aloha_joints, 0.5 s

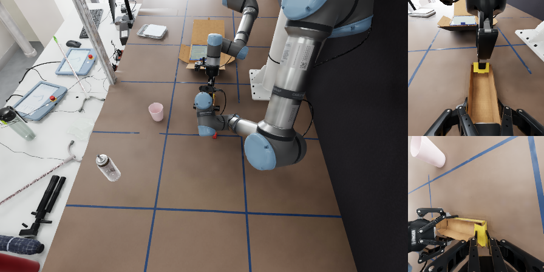R joints 21 -40 73 -56 105 89, 371 122 36, 5 40 -92, -11 -91 -40, 23. L joints -35 -107 -80 -161 -126 12, 385 223 14, -7 -57 -82, -99 11 1, 69. Camera 372 1111 1020, 2 -57 -82, -100 -3 -1
[-0.605, -1.872, -1.396, -2.813, -2.193, 0.217, 0.78, 0.360, -0.699, 1.271, -0.980, 1.829, 1.557, 0.26]

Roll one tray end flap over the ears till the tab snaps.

[-0.605, -1.872, -1.396, -2.813, -2.192, 0.217, 0.64, 0.355, -0.567, 1.216, -1.321, 1.813, 1.490, 0.26]
